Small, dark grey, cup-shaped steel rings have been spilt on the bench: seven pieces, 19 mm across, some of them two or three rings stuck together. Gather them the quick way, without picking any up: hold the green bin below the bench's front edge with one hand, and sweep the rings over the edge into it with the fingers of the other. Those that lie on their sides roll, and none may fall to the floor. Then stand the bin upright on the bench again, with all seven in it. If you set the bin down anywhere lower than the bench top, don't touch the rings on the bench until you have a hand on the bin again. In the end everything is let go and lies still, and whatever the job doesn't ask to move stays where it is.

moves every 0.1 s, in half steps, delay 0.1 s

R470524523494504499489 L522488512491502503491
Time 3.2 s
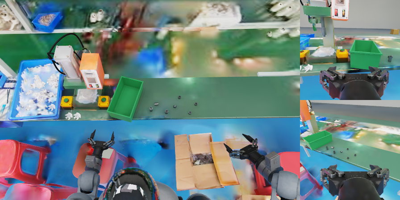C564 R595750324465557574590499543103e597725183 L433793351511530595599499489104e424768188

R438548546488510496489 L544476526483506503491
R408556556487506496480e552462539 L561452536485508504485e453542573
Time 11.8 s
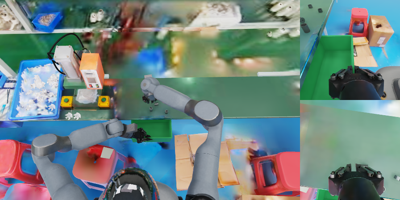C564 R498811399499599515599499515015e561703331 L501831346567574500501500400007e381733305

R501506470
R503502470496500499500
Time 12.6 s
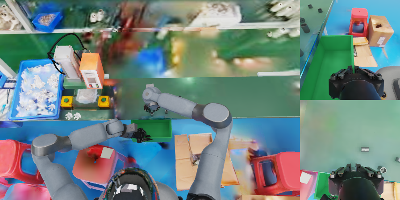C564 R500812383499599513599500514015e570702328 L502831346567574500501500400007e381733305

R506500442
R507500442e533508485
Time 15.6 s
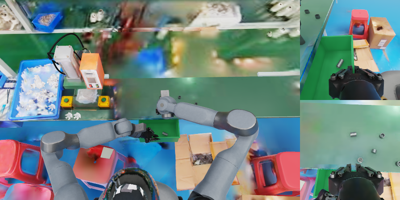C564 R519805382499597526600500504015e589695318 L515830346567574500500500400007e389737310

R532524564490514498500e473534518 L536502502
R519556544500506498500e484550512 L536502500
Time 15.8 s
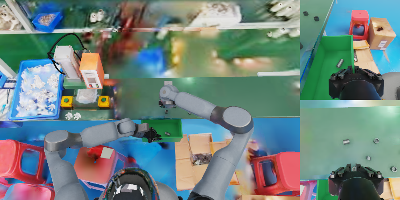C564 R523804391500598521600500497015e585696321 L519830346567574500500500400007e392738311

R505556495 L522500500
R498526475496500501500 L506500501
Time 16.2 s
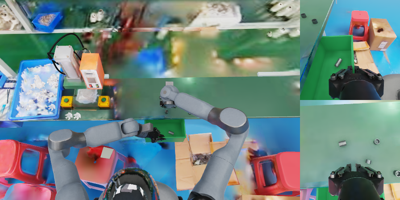C564 R524812391501598519600500496015e584702321 L523830346567574500500500400007e395739312

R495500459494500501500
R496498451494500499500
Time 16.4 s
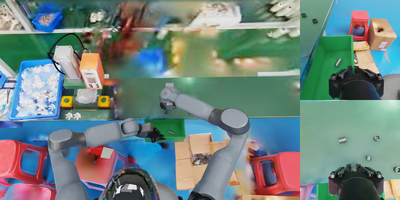C564 R524812388501598517600500495015e586701320 L523830346567574500500500400007e395739312

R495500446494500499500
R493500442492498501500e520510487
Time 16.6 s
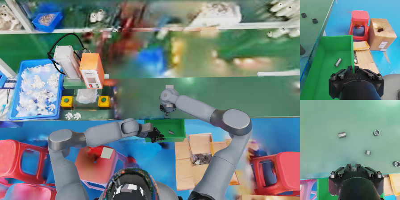C564 R524812383501599515600500495015e587701319 L523830346567574500501500400007e395739312

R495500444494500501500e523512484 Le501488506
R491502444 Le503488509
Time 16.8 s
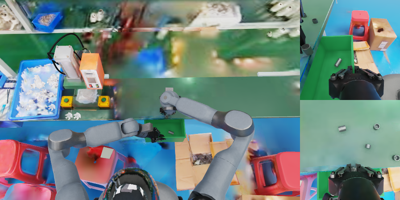C564 R524812378501599513600499495015e589702318 L522830346567574500501500400007e395738312

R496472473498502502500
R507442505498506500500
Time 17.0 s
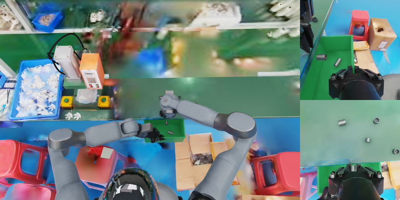C564 R523812373501599512600500495015e591702317 L522830346567575500501499400007e395737313

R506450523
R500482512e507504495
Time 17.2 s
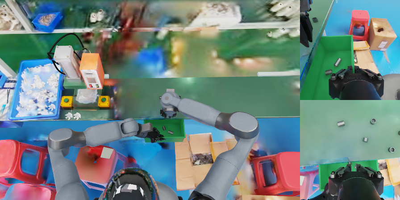C564 R524806374501599511600500492015e592700316 L522830346567575500501499400007e395737313

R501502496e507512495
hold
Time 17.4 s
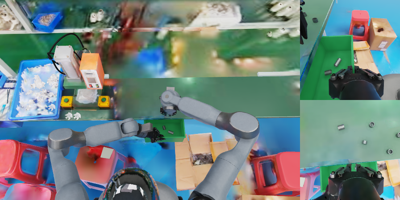C564 R524805375502599512600499492015e592700316 L522830346567575500501500400007e395737313

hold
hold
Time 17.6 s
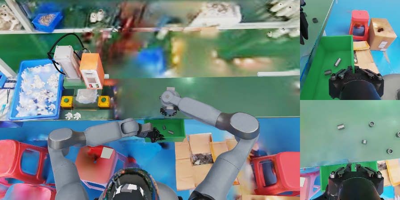C564 R524805374501599512600500492015e592701316 L522830346567575500501500400007e395737313

hold
R490500547510490502500
R478500594520480501500
R475500613522480502500
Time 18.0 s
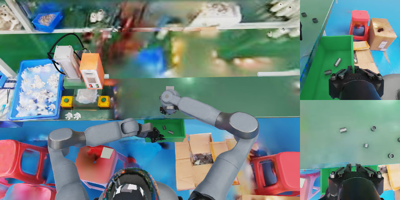C564 R523805380500599517600500497015e591701317 L522830346567575500501500400007e395737313

R476502611520480501500
R479502614522480502500
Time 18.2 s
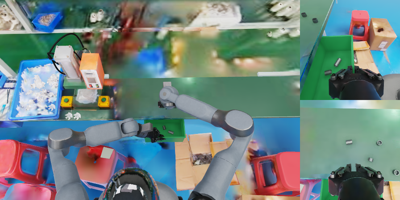C564 R520805392498597524600501506015e587702319 L522830346567575500501500400007e395737313

R479502614522480502500e453488527
R484502599518484501500e451478526
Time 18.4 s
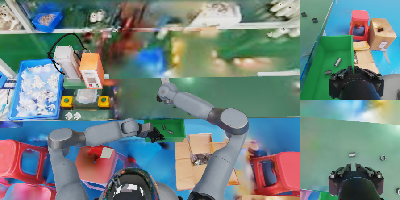C564 R517805403494595532599501514015e583702322 L522830346567575500501500400007e395737313

R491498590516486499500
R498522561510494500500
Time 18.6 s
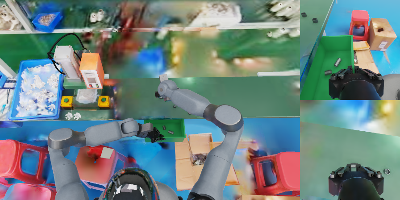C564 R514805413492592537598501520015e579701324 L522830346567575500501500400007e395737313

R501552533 Le503488507
R505550497e476496510 Le503488509
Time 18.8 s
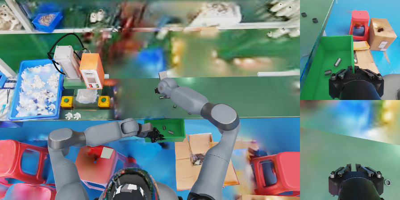C564 R514807418491591540598500522015e576702326 L522830346567574500501500400007e395737313

R508526479e493474503
R514500464
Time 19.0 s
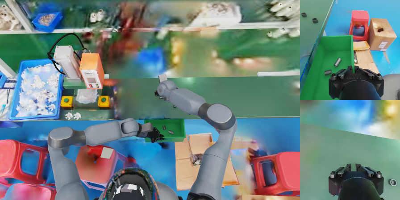C564 R514812417491591539598500522015e574702326 L522830346567574500501500400007e395736314

R513500445
R513502433
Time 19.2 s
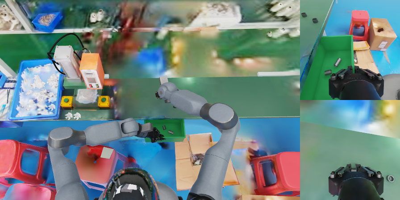C564 R516812414492591540598500521015e576700325 L522830346567575500501500400007e395736314

R507502430
R507500432e531472483
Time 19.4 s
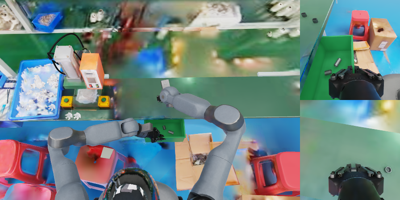C564 R518812407492591540598500521015e581698323 L522830346567575500501500400007e395736314

R509502431e529472483
R513500433
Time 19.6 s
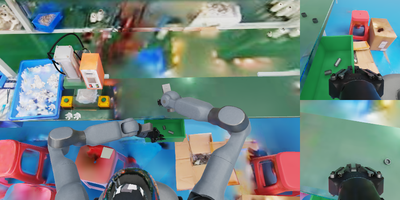C564 R518812401491591540598500521015e584696321 L522830346567575500501500400007e395736314

R511502433
R511502433
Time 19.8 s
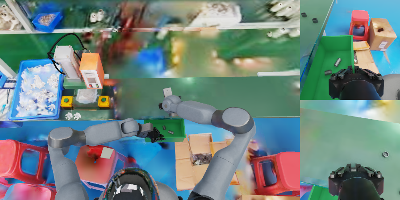C564 R520812394492591540598500521015e587694319 L522830346567575500501500400007e395736314

R509502433
R511502433
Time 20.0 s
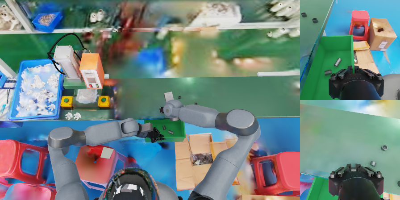C564 R521812388491591540598500521015e591694317 L522830346567575500501500400007e395736314

R511500433
R511500433 Le503490507
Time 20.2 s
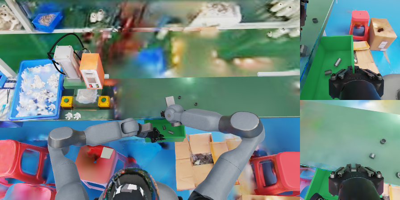C564 R523812382491591540598500521015e594693314 L522830346567575500501500400007e395736314

R511500433 Le503490507
R511472467494506501500
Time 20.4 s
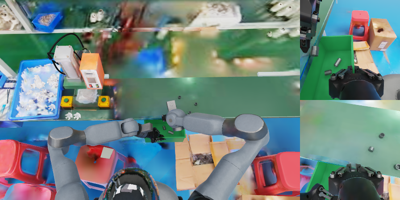C564 R524812375492591540598500521015e597693312 L522830346567574500501500400007e396735315

R512442504490514500500
R504448527498510500500
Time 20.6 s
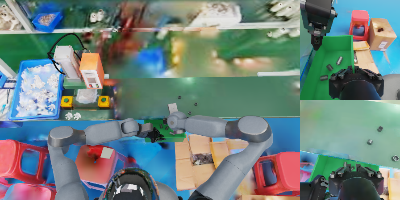C564 R526810371493593536598501518015e599691310 L522830346567575500501500400007e396734315

R501480518
hold
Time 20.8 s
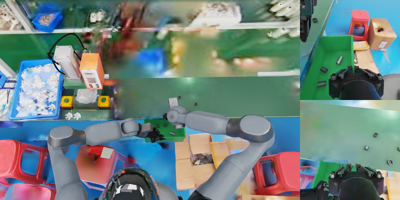C564 R526804375494593537599501515015e599689310 L522830346567575500501500400007e396734315

R502504498
R502504498
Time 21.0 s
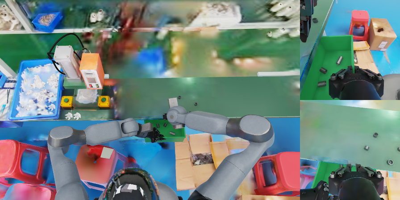C564 R526804375494593537599501515015e599689310 L522830346567575500501500400007e396734315

hold
hold
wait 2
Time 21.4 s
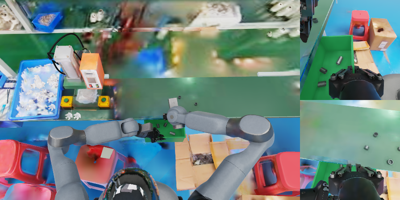C564 R526805374494593537599501515015e599689310 L522830346567575500501500400007e396734315

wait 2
R518500537489520502495 L516500499
R538500575477538502495 L535500500
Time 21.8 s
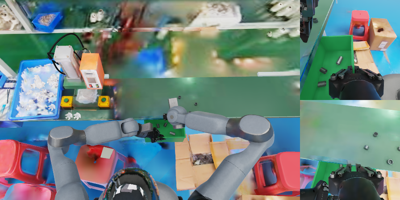C564 R526806374494594534599501513014e598689310 L523830346567575500501500400007e396735315

R550492612478548500500 L543500499
R554490614478550500500 L540502501
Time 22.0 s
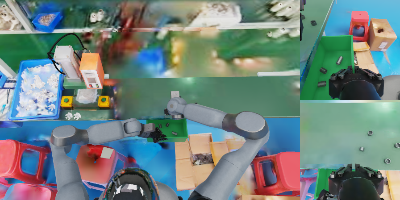C564 R530806382498597526600502499010e594689314 L527829346567574500500500400007e399735316

R549494597480544499500e451546539 L538502502
R546494589484538499500e467592527 L538502502
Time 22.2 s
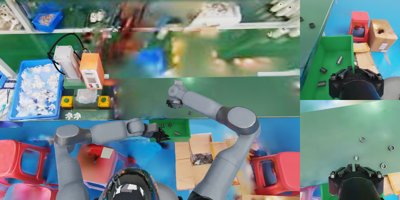C564 R535805391502598517598501482009e588692318 L531829346567574500500500400007e402736317

R525526555491522503500 L538502502
R515554533497510504500 L538502502
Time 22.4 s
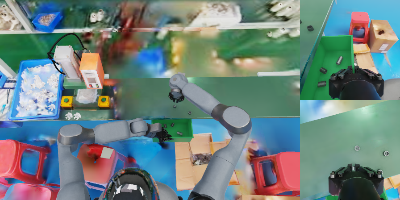C564 R538805399504599512596499472009e585700321 L535829346567574500500500400007e406737318

R502544498 L522502502
R495520481e514532490 L506504501
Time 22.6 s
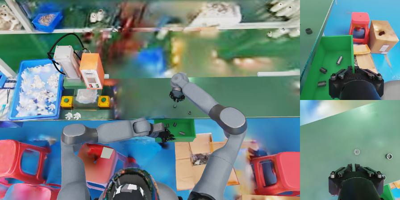C564 R539811401504599511595500470009e584705322 L539829346567574500500500400007e408738319

R490504474e523526485 L498504502
R485502469
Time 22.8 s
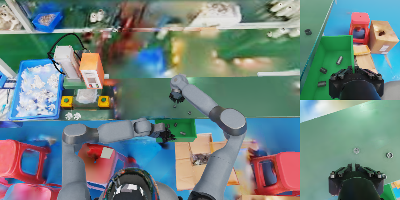C564 R539812399504599511595499469009e585707321 L539829346567574500500500400007e409738319

R482498463
R481496456 Le503488507
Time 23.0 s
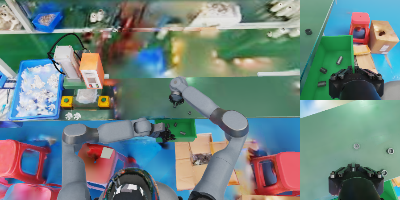C564 R538813396504599511595500469009e586708319 L539829346567574500500500400007e409738319

R480496450 Le503486507
R478496450
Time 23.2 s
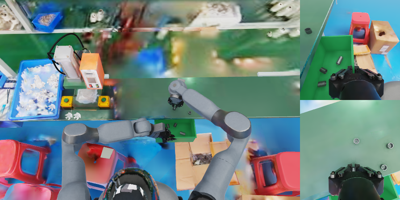C564 R537813391504599511595500469009e589708318 L539830346567574500501499400007e409737320

R480498450e523508484
R480498450e521508483
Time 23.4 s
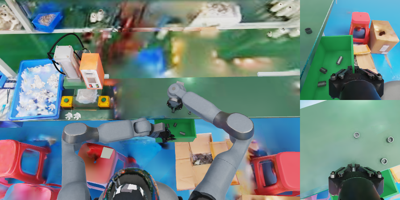C564 R535812387504599511595500469009e591708317 L539830346567575500501500400007e409737320

R480498448
R478498448
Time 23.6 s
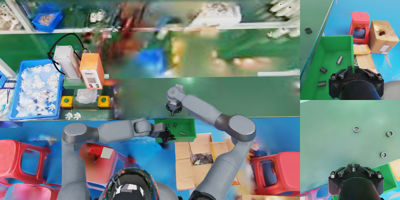C564 R533812382504599511595500469009e593709315 L539830346567575500501500400007e409737320

R480498450
R480498448
